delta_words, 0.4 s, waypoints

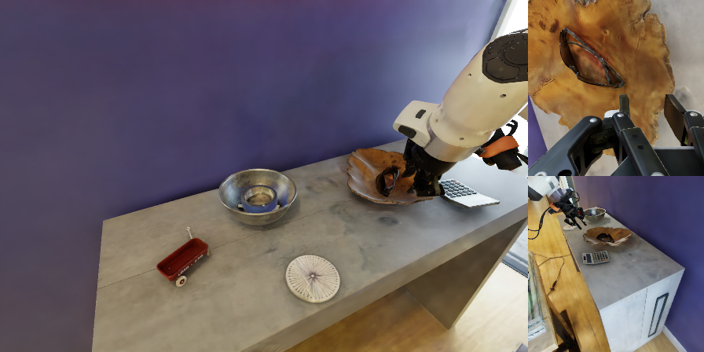R 336 334 495, 14 85 52, 6 51 -86, 38. Camera 446, -1 54 84, 100 1 0

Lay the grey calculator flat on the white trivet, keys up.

R right 185 down 6 near 10 tipaway 15 cw 5 tipright 12 close 1
